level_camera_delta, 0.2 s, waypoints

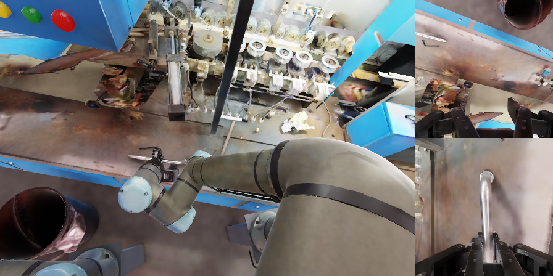R -117 716 250, 2 82 58, -5 58 -82, 15. L -437 350 200, -10 87 49, -98 0 -19, 59. Camera 768, 9 89 45, 99 -10 0

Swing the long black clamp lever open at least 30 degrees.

R499510496490500501485 L500500500500500500501
